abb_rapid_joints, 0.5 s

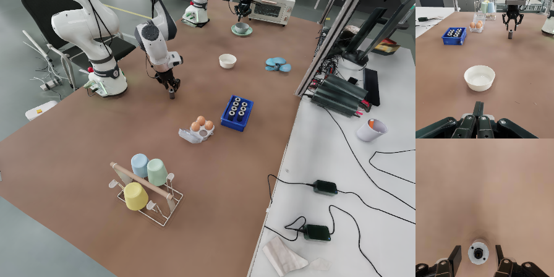R joints -37 -8 58 -165 59 155 -128, 316 -414 66, -1 27 -96, 100 6 1, 50. L joints -95 40 94 -149 -98 84 143, 421 307 202, 7 -86 -50, -100 -9 0, 0. Camera 832 -1083 769, -21 54 -82, 89 45 6
T_ROB_R: MoveAbsJ [-37.3,-7.8,57.8,-165.0,59.1,155.1,-127.7], vmax, fine, tool0;
T_ROB_R: g_MoveTo 50.5;
T_ROB_L: MoveAbsJ [-94.5,40.1,94.1,-148.8,-98.3,84.1,143.1], vmax, fine, tool0;
T_ROB_L: g_MoveTo 0.2;

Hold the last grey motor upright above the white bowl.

T_ROB_R: MoveAbsJ [-42.7,2.8,50.7,-162.4,66.8,151.0,-147.2], vmax, fine, tool0;
T_ROB_R: g_MoveTo 50.0;
T_ROB_L: g_MoveTo 0.4;
